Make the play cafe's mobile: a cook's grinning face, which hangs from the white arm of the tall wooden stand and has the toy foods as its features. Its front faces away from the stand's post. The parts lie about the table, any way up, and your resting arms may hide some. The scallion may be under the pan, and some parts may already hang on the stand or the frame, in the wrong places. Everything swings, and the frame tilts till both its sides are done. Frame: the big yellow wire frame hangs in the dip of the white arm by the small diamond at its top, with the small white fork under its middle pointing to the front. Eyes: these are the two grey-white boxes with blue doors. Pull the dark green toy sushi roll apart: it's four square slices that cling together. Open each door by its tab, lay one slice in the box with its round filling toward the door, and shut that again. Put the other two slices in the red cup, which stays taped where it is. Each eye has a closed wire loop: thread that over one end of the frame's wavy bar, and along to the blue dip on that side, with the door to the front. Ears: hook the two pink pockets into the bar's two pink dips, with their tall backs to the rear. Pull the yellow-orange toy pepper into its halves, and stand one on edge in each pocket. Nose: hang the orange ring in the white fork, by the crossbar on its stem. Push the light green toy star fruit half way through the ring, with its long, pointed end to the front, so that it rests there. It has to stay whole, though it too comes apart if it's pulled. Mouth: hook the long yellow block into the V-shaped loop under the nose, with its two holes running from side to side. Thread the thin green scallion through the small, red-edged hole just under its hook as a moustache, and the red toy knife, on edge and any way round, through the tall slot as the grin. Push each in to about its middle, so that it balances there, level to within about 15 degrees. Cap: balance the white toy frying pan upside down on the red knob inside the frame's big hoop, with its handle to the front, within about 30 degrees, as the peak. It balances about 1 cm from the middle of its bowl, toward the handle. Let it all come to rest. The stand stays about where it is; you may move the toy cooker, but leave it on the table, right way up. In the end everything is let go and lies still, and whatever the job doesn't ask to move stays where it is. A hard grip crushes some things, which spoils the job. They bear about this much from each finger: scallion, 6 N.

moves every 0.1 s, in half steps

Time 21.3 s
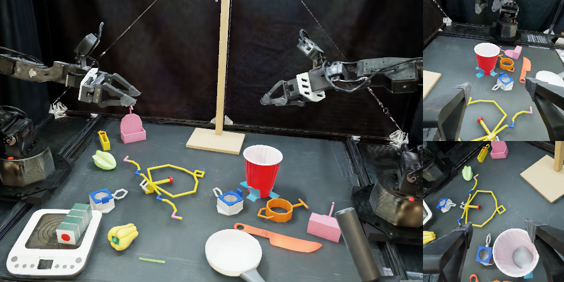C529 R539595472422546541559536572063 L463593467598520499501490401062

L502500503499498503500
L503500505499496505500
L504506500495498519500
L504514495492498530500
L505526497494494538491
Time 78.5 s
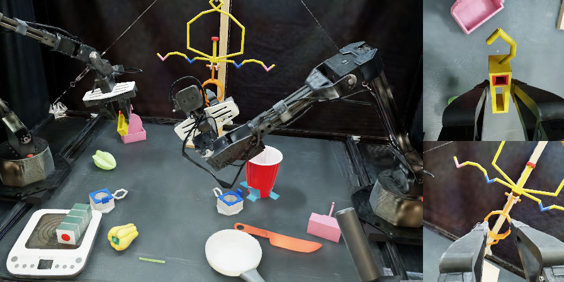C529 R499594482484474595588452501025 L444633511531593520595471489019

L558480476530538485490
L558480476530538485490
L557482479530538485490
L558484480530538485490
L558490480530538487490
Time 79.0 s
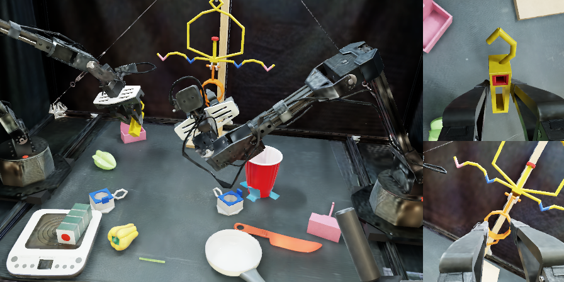C529 R499594482484474595588452501025 L455630507547584528585467458019

L559490482530538487490
L563490484531538486490
L564492486530536485490
L565492485532536484490
L565494485529536483490
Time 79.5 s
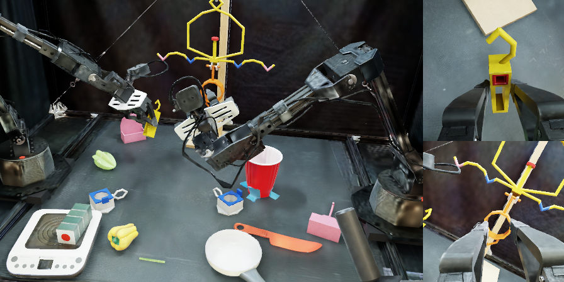C529 R499594482484474595588452501025 L467629505562572532567472431019

L567494484529538483490
L570492489528538481490
L574490492527536479490
L573488490523536480490
L574488487523538480490
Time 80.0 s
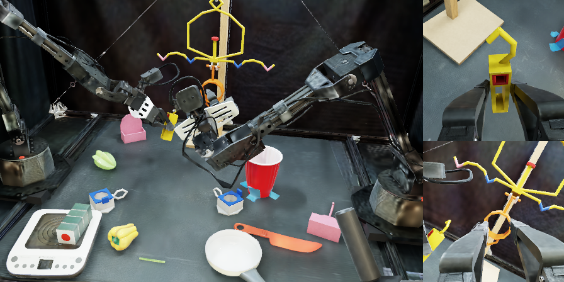C529 R499594482484474595588452501025 L480630503577559525542481411019

L574486487523540480490
L571486491523540480490
L568486493525538479490
L568488493524538477490
L563488493524538477490
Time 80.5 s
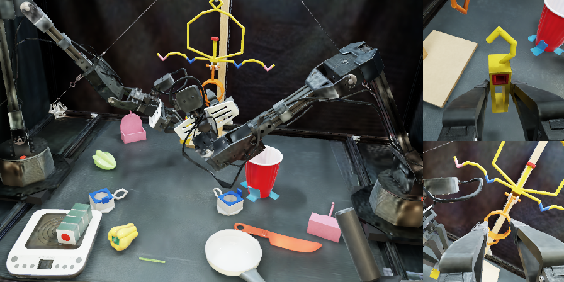C529 R499594482484474595588452501025 L493631500588546509513494401019

L561488497523538475490
L558490504523536475490
L552488507523532475490
L536488507517522481490
L529486511512516481490
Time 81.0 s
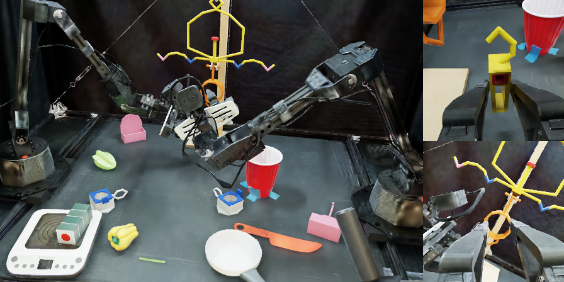C529 R499594482484474595588452501025 L503633500594534493489508401019

L527484514511514482490
L524486518510514485490
L521484513508510486490
L518486515506508490490
L518486515504506491490
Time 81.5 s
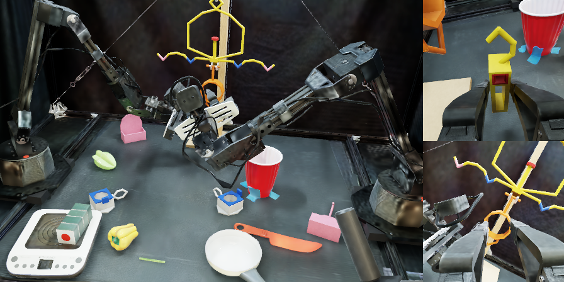C529 R499594482484474595588452501025 L506634502594530486481514403019

L516488519504506491490
L514486517504504491490
L511484512502502492490
L508482507500502493490
L507480505500500493490
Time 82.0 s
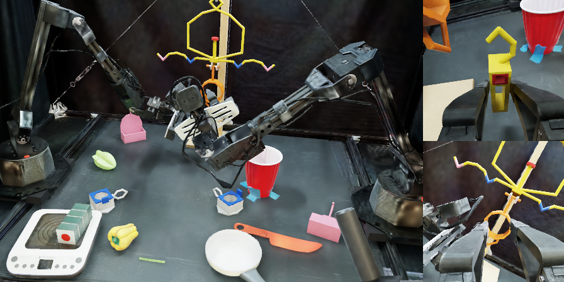C529 R499594482484474595588452501025 L507635504594528484479515403019

L508480507500500493490
L508480507501498495490
L506484503
L504488502
L503490501
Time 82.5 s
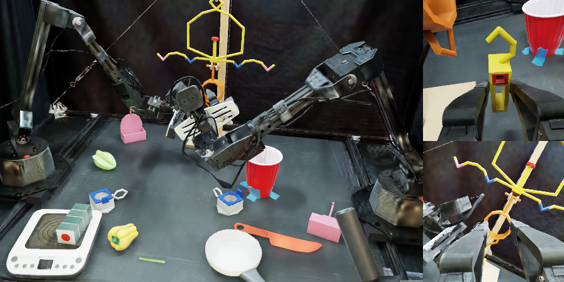C529 R499594482484474595588452501025 L508633505595527484479515403019

L503490501
L502492499
L501494502
hold
hold
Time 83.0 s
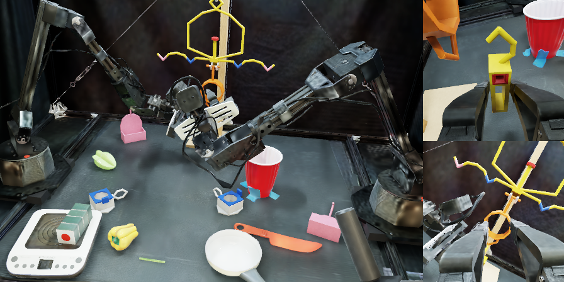C529 R499594482484474595588452501025 L508632505595526484480516403019

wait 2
L502500508
L504500514502502499490
L505500520
L501504518
L500510516
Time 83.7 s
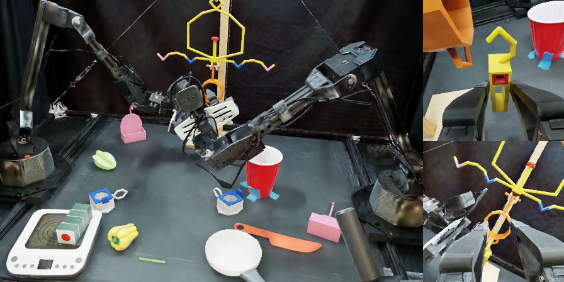C529 R499594482484474595588452501025 L509630507596525484479519404019

L500514516
L501514518497500502490
L502512520
L501514513
L498514508
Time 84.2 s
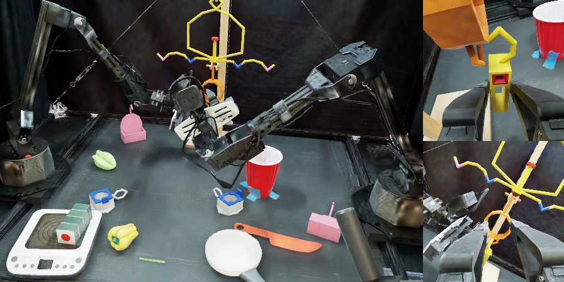C529 R499594482484474595588452501025 L510630510596525484479519404019

L498514504
L498514504
L498514504
L498512501
L498506501
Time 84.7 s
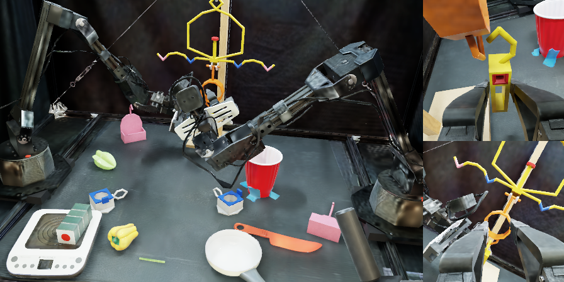C529 R499594482484474595588452501025 L509632510595525484479517404019

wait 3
L497500502
L494500501
L496500500
L496502498
L496502498
hold
hold
L498502497
L498502497
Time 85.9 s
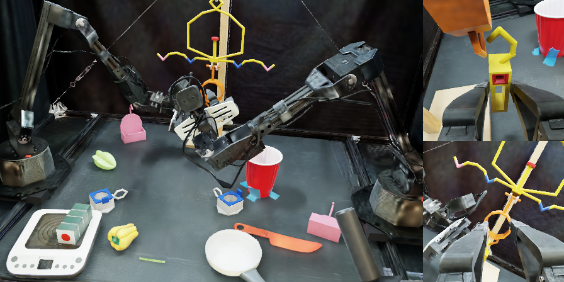C529 R499594482484474595588452501025 L509632511595525484479517404019

hold
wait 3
L502498508
L505500513
L508500518
L509500520
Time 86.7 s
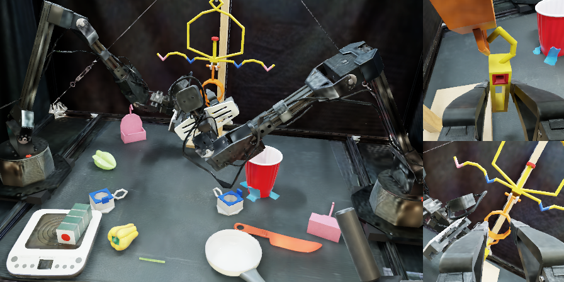C529 R499594482484474595588452501025 L509632512595526484479517404019

L508500518
L507498519
L506498518
L504498514
L505500509
